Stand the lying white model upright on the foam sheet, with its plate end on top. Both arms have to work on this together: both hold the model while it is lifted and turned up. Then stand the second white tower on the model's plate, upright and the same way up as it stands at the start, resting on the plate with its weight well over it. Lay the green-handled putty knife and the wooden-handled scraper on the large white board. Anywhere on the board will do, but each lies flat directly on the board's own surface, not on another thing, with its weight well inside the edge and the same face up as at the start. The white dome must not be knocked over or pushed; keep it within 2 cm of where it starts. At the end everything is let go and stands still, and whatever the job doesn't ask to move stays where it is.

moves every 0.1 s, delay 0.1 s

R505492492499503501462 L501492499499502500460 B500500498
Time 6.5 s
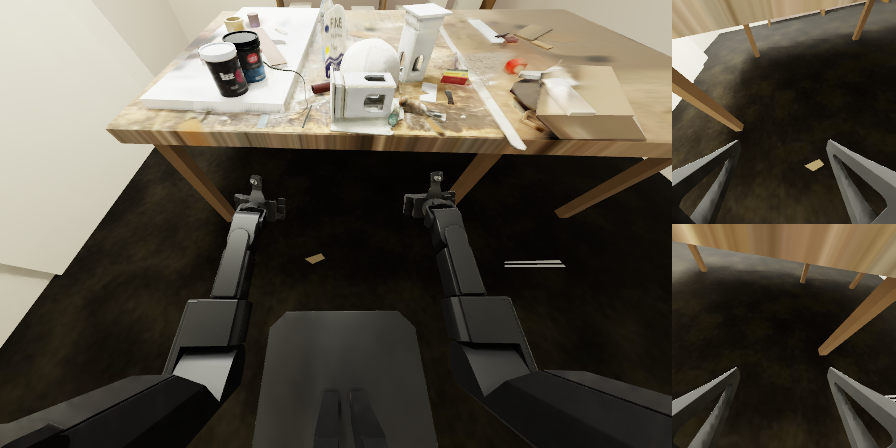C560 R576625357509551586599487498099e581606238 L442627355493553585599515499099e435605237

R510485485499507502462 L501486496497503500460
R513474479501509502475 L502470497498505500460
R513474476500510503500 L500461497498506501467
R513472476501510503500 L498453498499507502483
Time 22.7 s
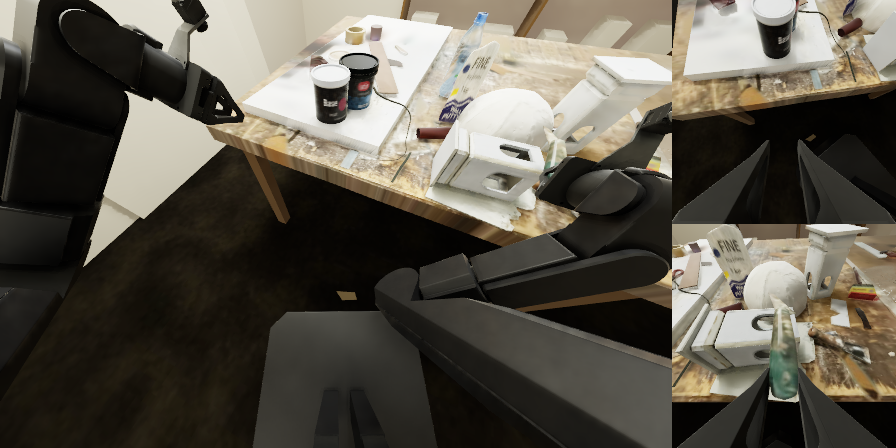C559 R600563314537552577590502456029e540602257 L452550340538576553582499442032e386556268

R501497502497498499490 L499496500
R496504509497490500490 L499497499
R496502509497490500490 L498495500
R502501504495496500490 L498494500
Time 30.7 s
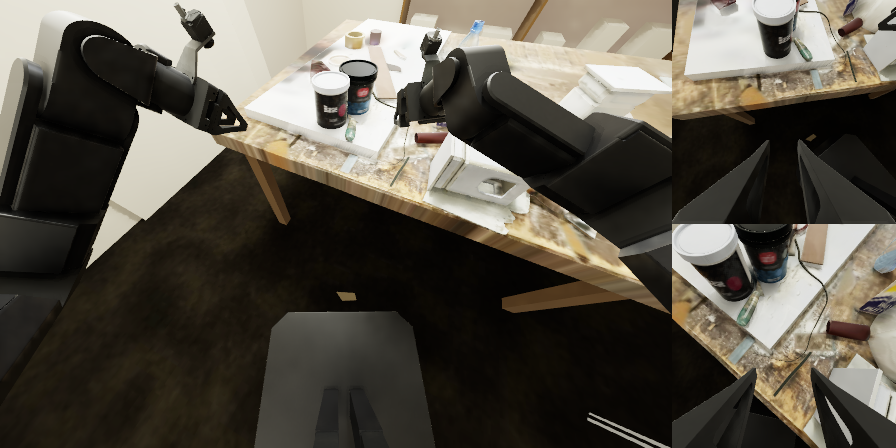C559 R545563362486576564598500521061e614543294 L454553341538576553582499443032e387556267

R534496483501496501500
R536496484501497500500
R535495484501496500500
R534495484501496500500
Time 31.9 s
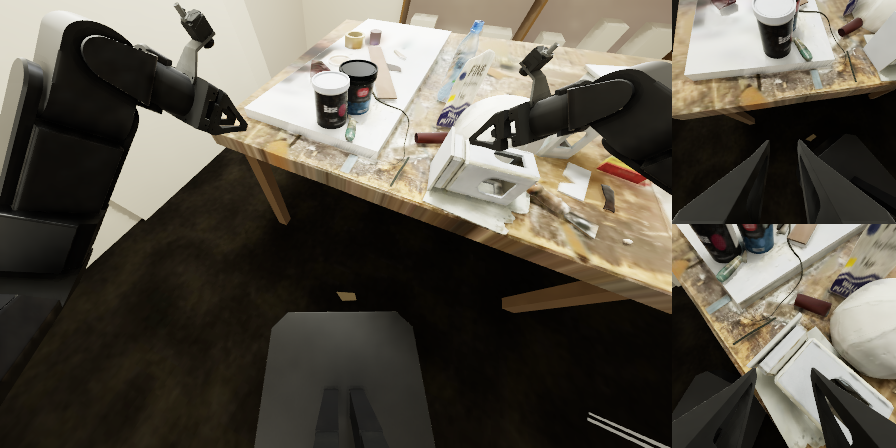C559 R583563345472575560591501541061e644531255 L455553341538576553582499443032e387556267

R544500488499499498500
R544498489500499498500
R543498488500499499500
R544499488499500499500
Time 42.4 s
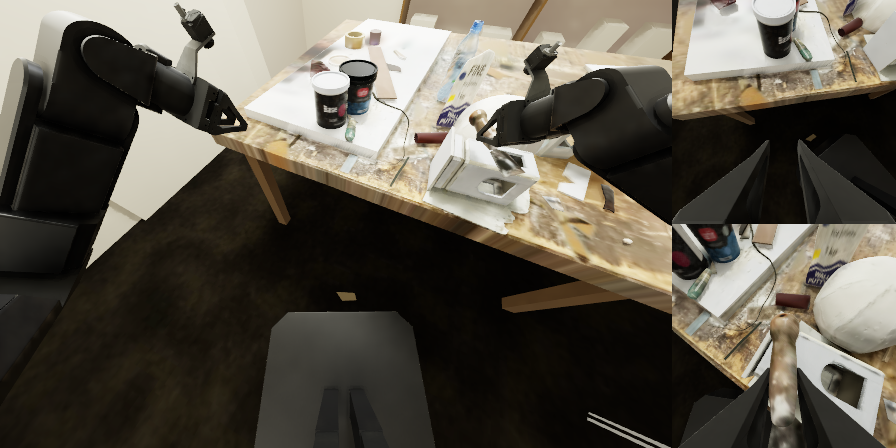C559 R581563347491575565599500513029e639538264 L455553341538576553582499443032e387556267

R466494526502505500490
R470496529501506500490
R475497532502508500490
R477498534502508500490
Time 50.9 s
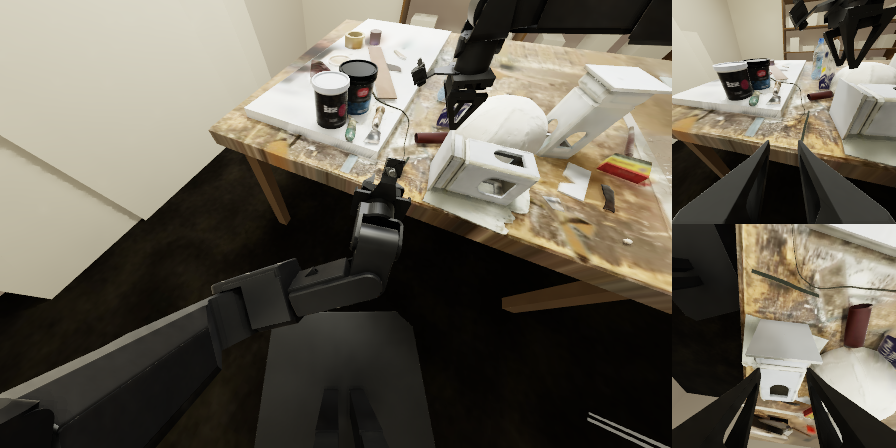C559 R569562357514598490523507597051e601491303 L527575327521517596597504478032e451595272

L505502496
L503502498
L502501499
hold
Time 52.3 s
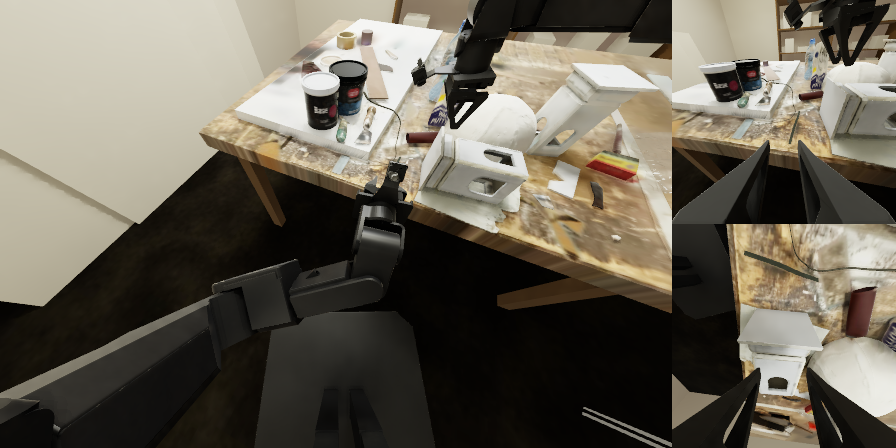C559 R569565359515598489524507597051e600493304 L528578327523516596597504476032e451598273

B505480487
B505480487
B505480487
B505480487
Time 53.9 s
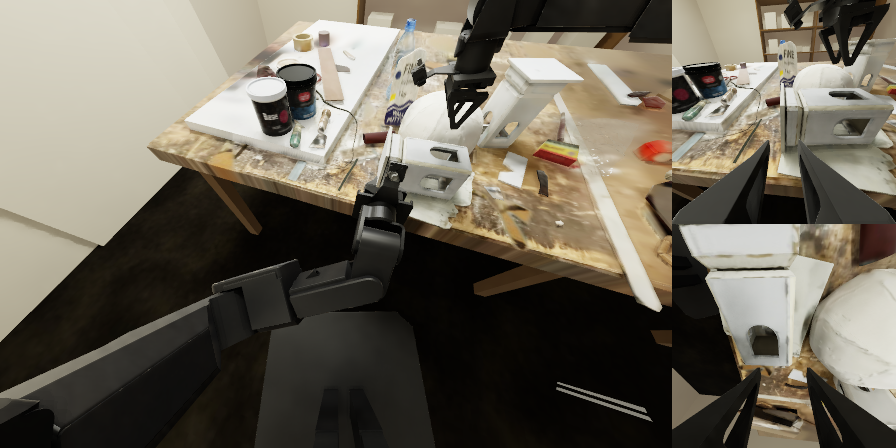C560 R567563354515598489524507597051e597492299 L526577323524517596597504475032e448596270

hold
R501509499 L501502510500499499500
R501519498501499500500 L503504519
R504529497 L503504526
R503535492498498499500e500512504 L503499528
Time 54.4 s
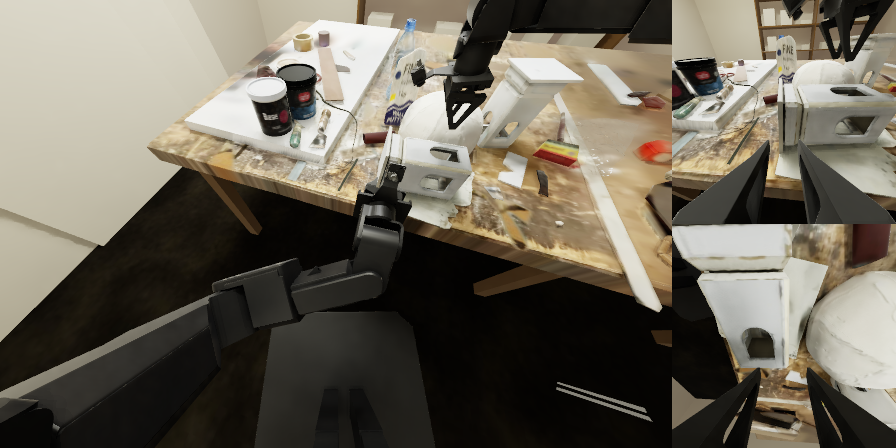C560 R567565355515599493524504597051e597492299 L527580326524518595597504475032e448596271

R502528492e499508504 L502496520
R504521493 L501497515
R501519496 L502496513500498499500
R501523494 L501496514
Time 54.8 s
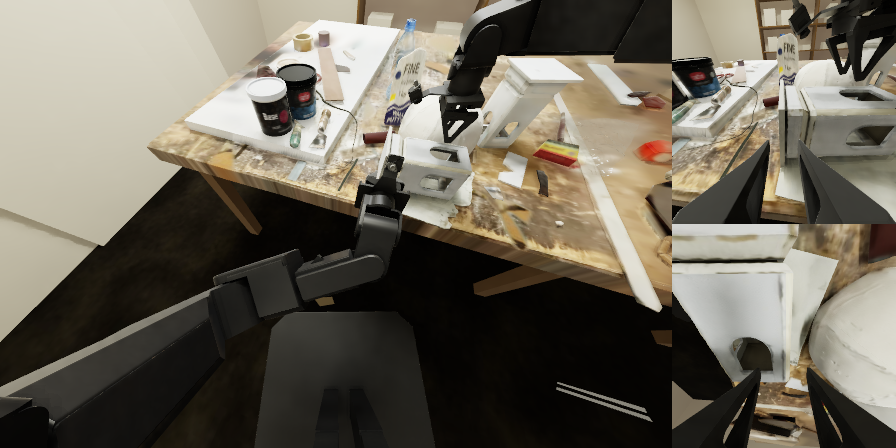C560 R568573355515599492523504597051e597495300 L528581333523518596597504476032e449594273

R501519494 L502494511
R501515495 L501495509
R501513496 L501495509
R501514495 L501494509
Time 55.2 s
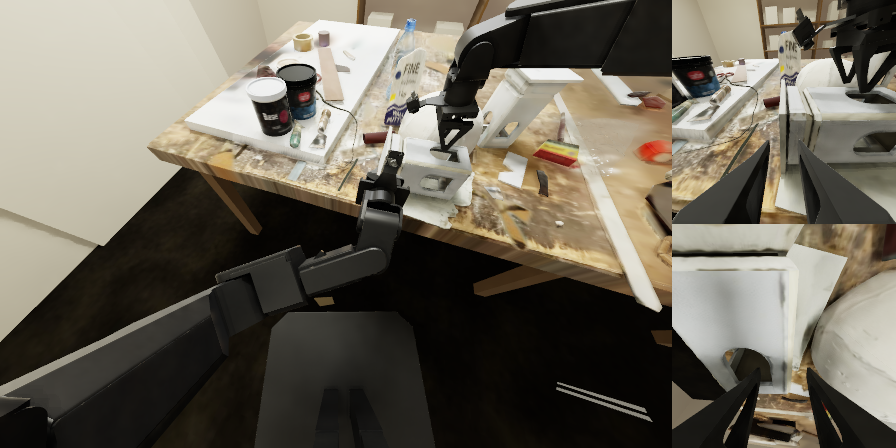C560 R568577354515599492523504597051e597497301 L528582335522518596597504477032e450593275

R502515495 L501494509
R502515495 L502494509
R502514495 L502494509
R502511495 L501494507
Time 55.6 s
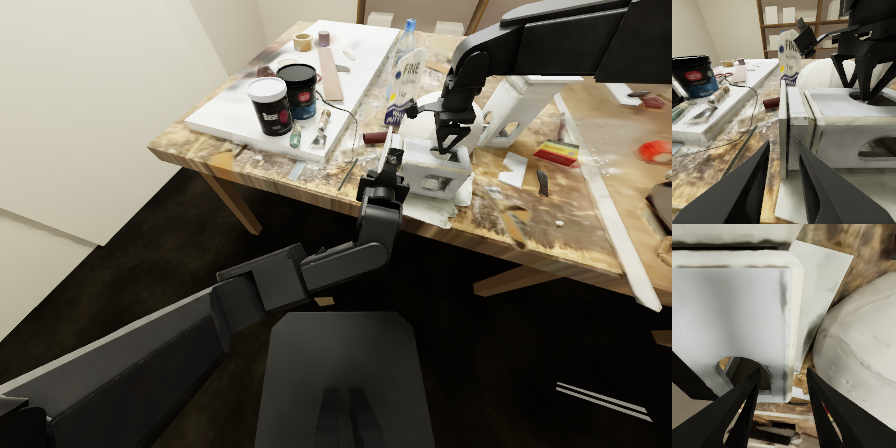C560 R568580354515599492523505597051e597499301 L529582338522518596597504477032e451593275

R502508496e505508499 L500494504
R502507496 L500494503
R500507496 L500494503
R500505497 L500494503
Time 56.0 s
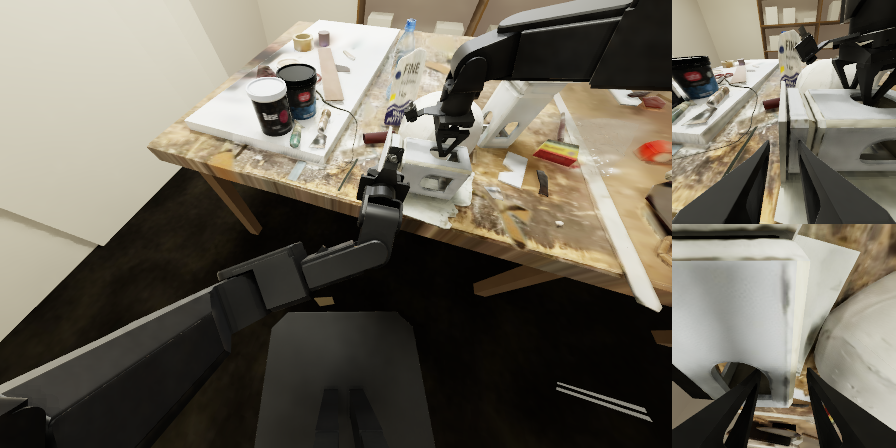C560 R569582353516598491523505597051e598500301 L529582338522518596597504477032e451593276

R500504498 L500494503
R500504497 L500495502
R500503498 L501496501
L500497501
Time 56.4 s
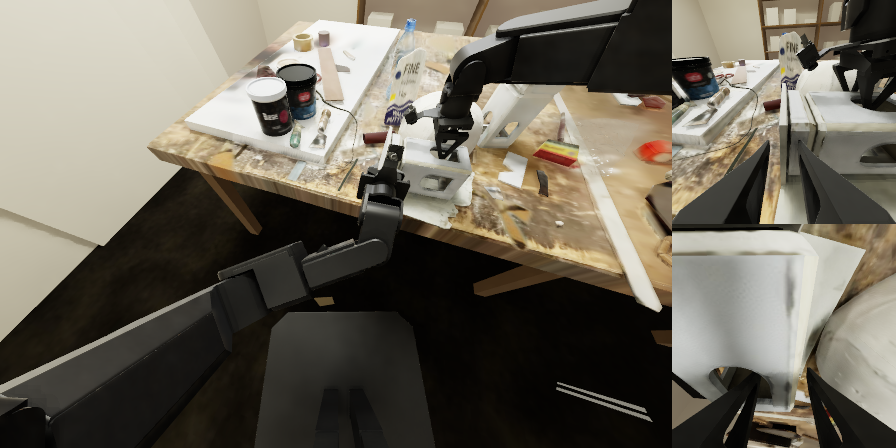C560 R569583353516598491523506597051e598501301 L529582339522517596597504477032e451593276

L500497501
hold
hold
hold
R500499500500500500460 L500499500500500500468
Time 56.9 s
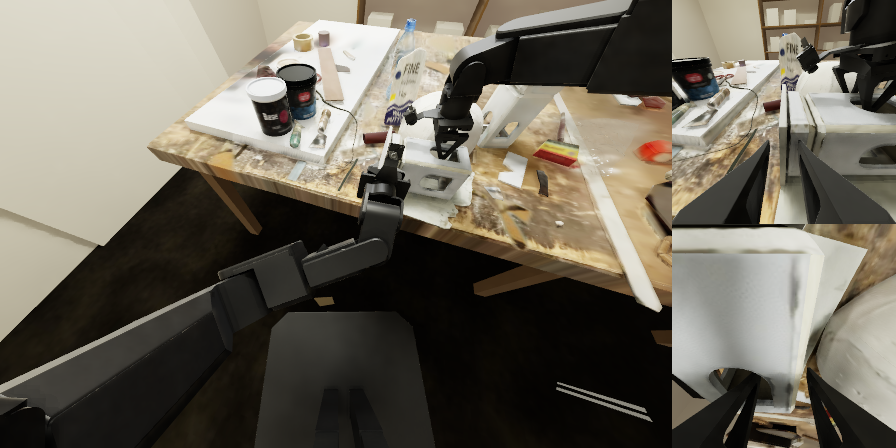C560 R569583353515598491523506597051e598501301 L529581339522517596597503477032e452593276

R499499500500500500460 L500499500500500500468
R500498500501500500461 L500499500500500500482
R499499499500500500476
R500499499500500500476
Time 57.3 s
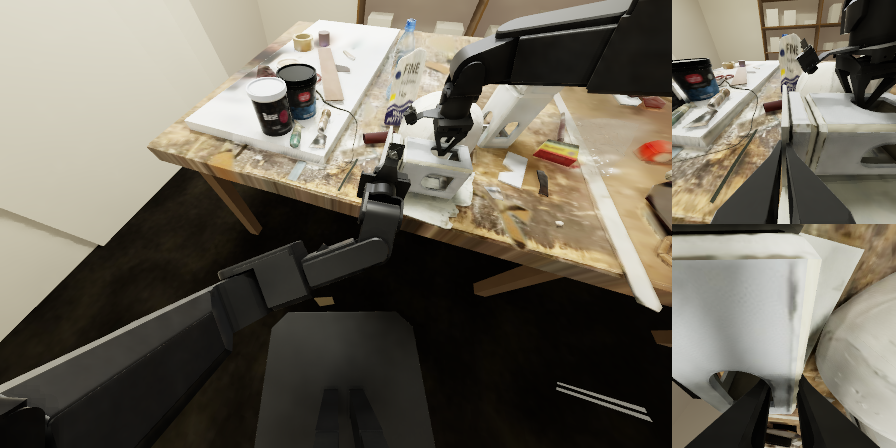C560 R569583353516598491523505597024e599501301 L529581339522517596597503477005e452593276

R499499499500500501476
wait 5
R500494499 L500495499
R500490499 L500490499
R499485498501500502490 L500483500502501501496
R499480499503501503490 L500477502504502502496
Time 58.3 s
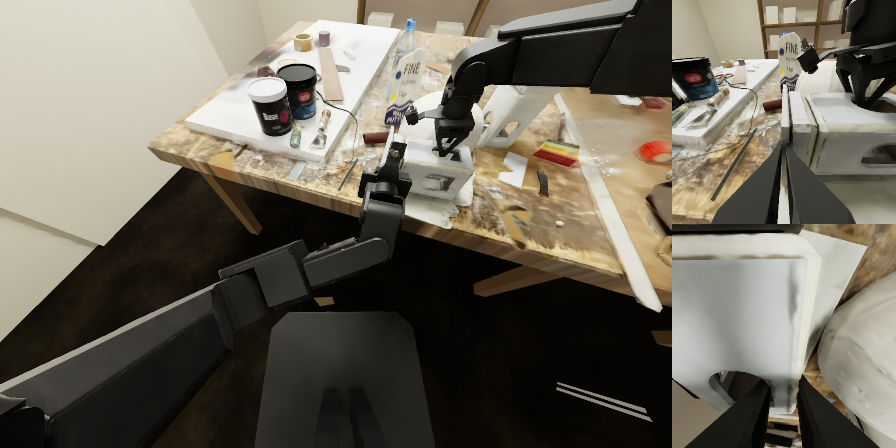C560 R570583352515598491524505597024e600501300 L529580339522518596597504477005e452592277

R500478498506503506490 L499473503507504506496
R499480497507504509490 L500471503509506508496
R499483494510505512490 L500469503511507510496
R499483494511506513490 L501468502513508512496
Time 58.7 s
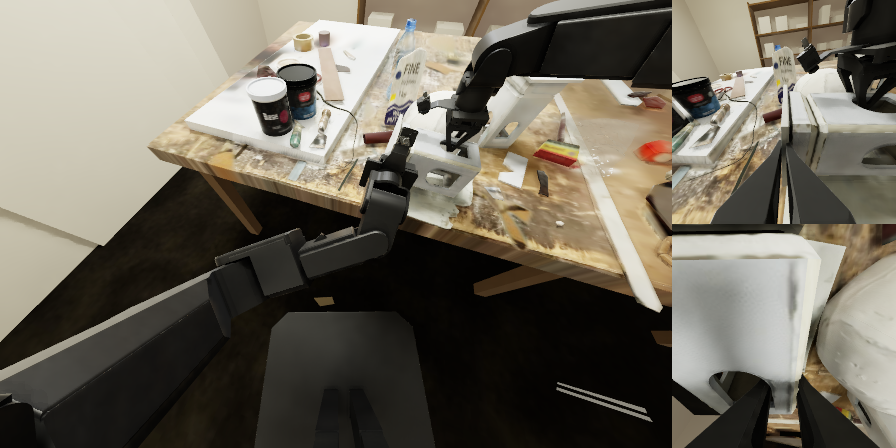C560 R571578351506600498530500595024e607498294 L531572340526514595595514472005e450587282

R500482491511506514490 L503467500513509512496
R499483493512506513490 L502467499514509512496
R498485492512506513490 L503469498513509512496
R498486493512506513490 L503470498513509513496
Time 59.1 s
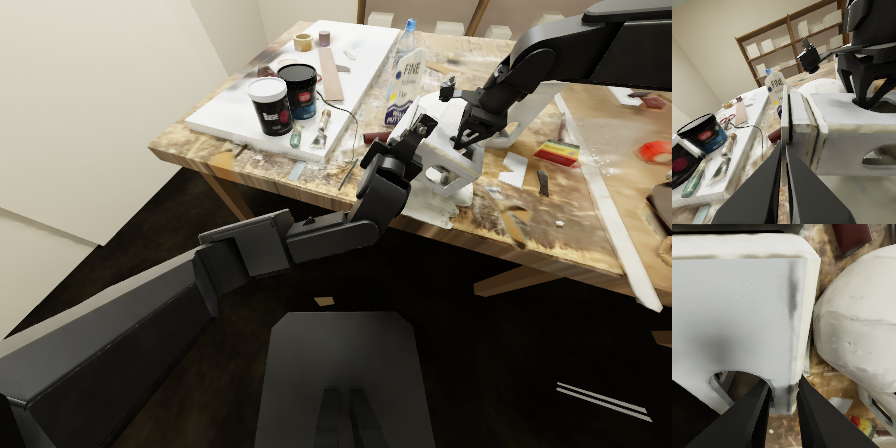C560 R573574348488598513542493590024e620499283 L533562341536505593587536465005e445579290

R498488493512506513490 L504471497513509513496
R498490493511506513490 L504474496513509513496
R498495492511506513490 L505479495512509513496
R498497492511507513490 L506481495512509513496e487477511
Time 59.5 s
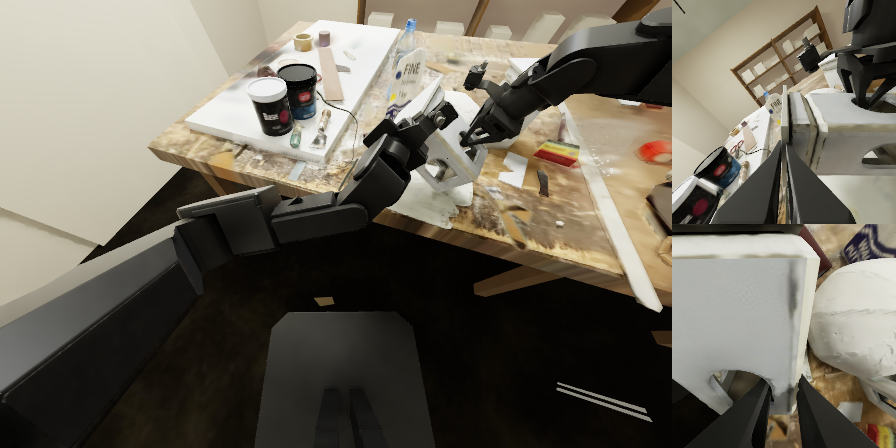C560 R574570346473591532553487583024e630501271 L536553340546497589574557463005e440569298

R497498491510507512490 L506482494512508513496e488477510
R496498492511506512490 L505482494512508512496
R495500494511506513490 L506484494512509513496
R495502493510507513490 L506486493511509513496
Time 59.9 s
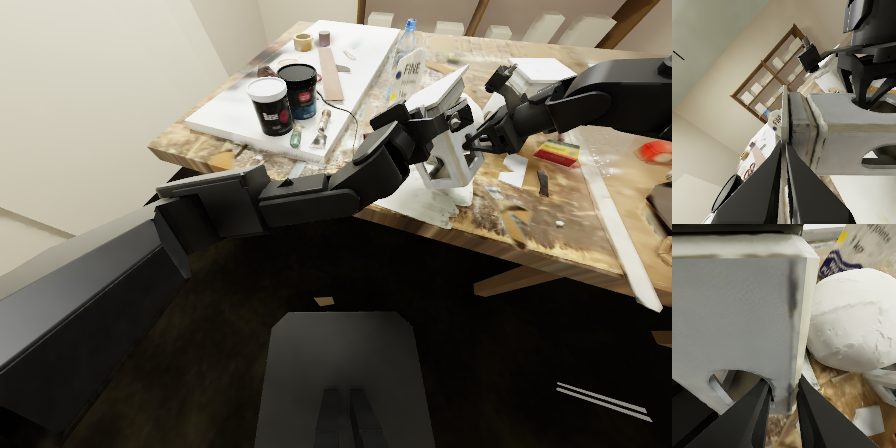C560 R574570344462578550566485574024e636506262 L539547339557493582558574466005e436560302

R495504493510507512490 L507489492511509513496
R495505493510506512490e507515487 L507490491512509513496
R494507494510506512490e505516490 L507493491512509513496
R493509495510507513490 L507494491512508513496
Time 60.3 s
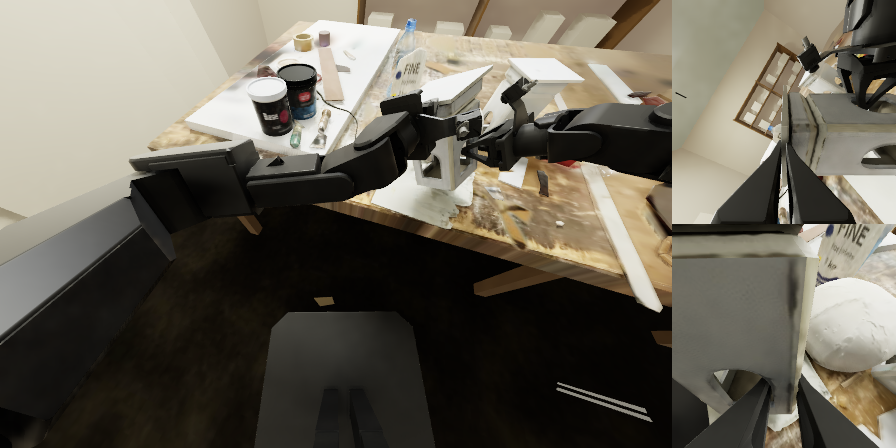C560 R574572342456561565576487564024e639511256 L543543337568492573539588473005e434549306

R493509495510506512490 L507496490512508513496
R493510496510506512490 L507497490511509513496
R492514496510507512490 L507502490511509514496
R492518496510507513490 L507506490512508514496
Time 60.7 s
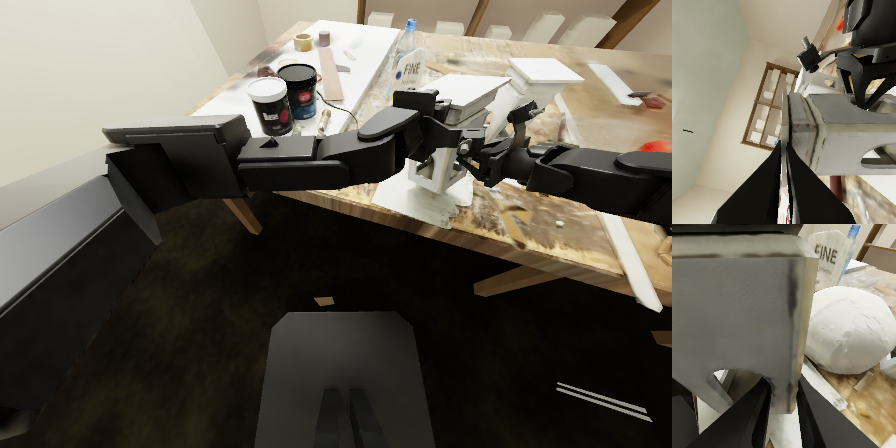C560 R573575341454541579585492553024e640517254 L548542334577495563519597485005e433540309

R491523497507505511490 L505512492510507512496e499490502
R492524499505504508490 L503515495507505510496e499496500
R493520502503503506490 L501513497505503507496
R494518503501502503490 L500513500503502504496
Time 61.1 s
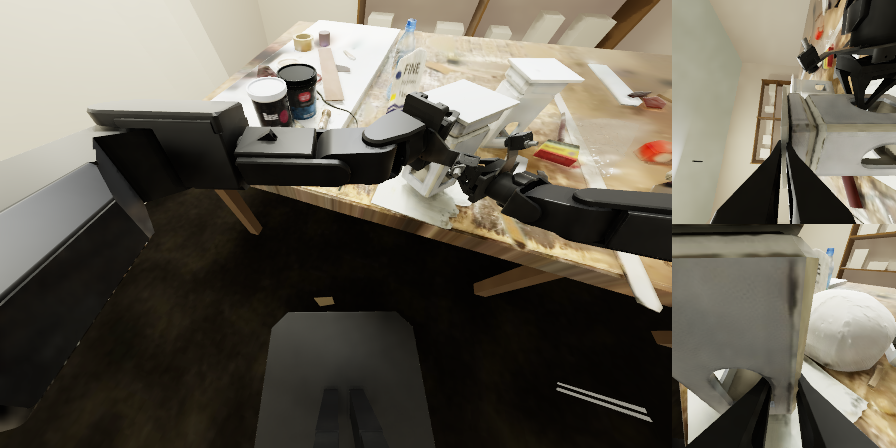C560 R572581339457524587589499545024e639523257 L551546330584499555504600496005e434535310

R496514504501501502490 L499510502502501503496
R496514504 L498510502
R496514504 L498511502501500502496
R497513504 L497511503
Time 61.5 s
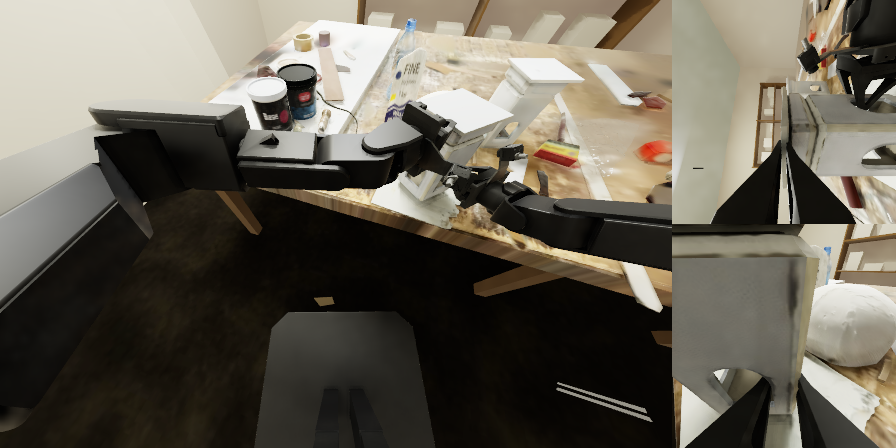C560 R571585339458520588590501543024e638526259 L551549330585500553501600499005e434536310

R497514503 L497511503
R497516502 L497512502
R497513502 L497509502
R498511501 L497506502
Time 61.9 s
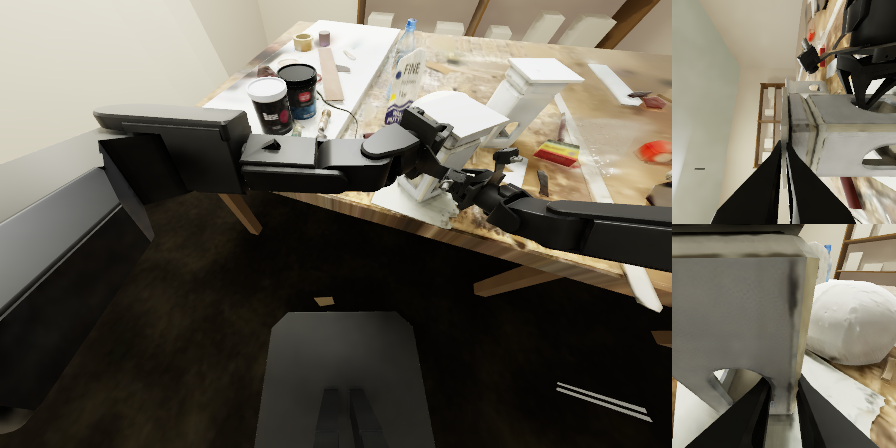C560 R571587339458520588590501543024e637528260 L551551330585500553501600500005e434537310

R498508502 L497504502
R498508502 L497504502
R498508502 L498504501
R498508502 L499503501
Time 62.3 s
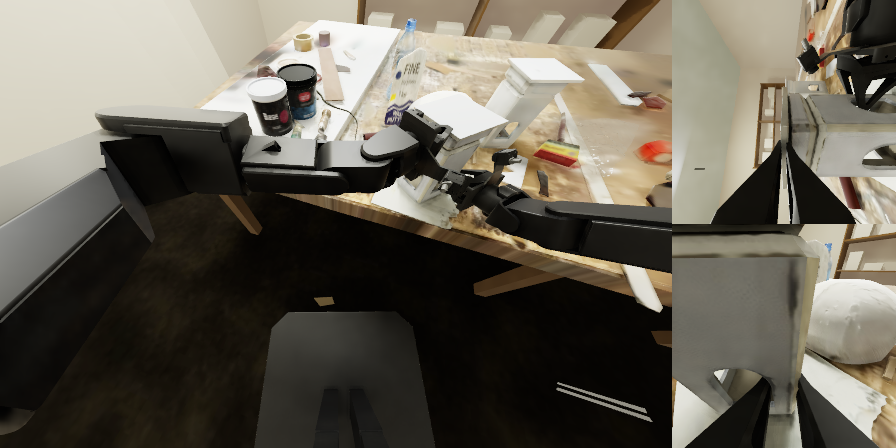C560 R571588339457520588590501543024e637528261 L551552330585499553501600500005e434537310

R498506501
R499504500
R498503499
R498503499
R498503499
R498503499
R499503499
R499503499
R499503499
R499503499
R499503499
R499502499499500500528 L500499500500500500522
R499503499499500500528 L500499500500500500522
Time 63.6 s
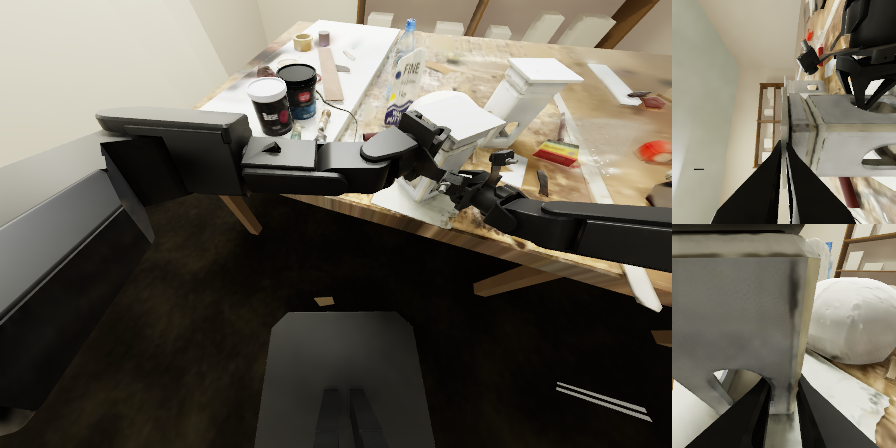C560 R571589340457520588590501543025e637529262 L551552330585500553500600500006e434537310

R499501499500500500525 L500499500500500500518
R506494502502502500506
R513491493 L490499493
R515490483 L479499487
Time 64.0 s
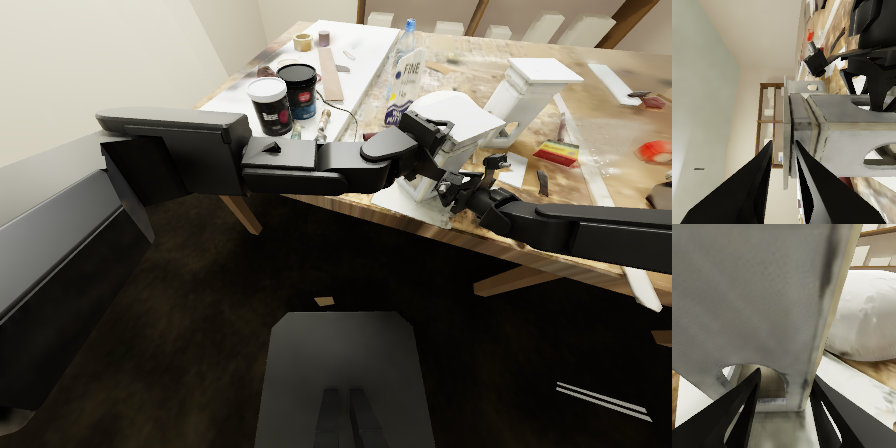C560 R569591339456521587589502545051e636529262 L551552330585500553500600500025e433537310

R519489474 L469498480496499499500
R515490469 L468496476492499497500
R519490476499502500500 L476491477486500495500
R526490484499504500500 L481487484483499493500
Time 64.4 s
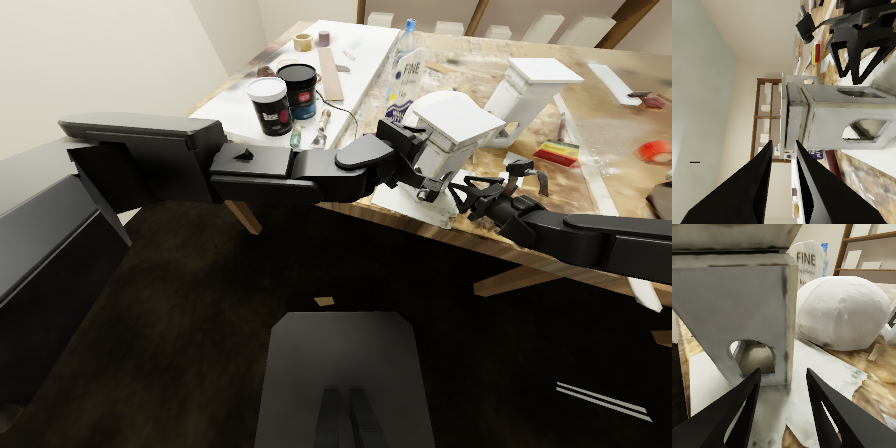C560 R576588331458521588591501542051e640525254 L540554326583504556501600492025e424538307

R529490499500505500500 L485480491484498492500
R530492510500507500500 L485482492483498492500
R531491520501507500500 L485483492484497492500e484506490
R536489525502508499500 L485483492483497492500e484507490
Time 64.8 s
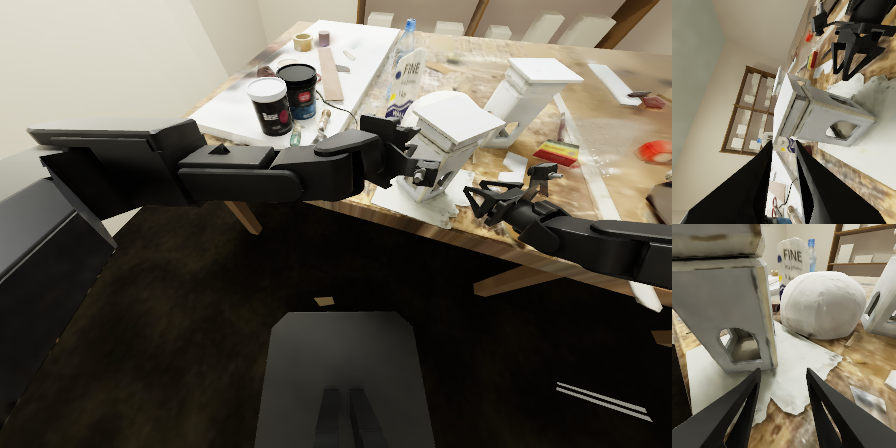C560 R585588329462524589592504538051e642522248 L533550323581512558510594467025e418538304

R539485528503510498500 L486483491483498492500
R539485527503509498500 L485481493485497492500
R537485526502508499500 L484482494484497492500
R539486527502510498500 L485484492483497492500
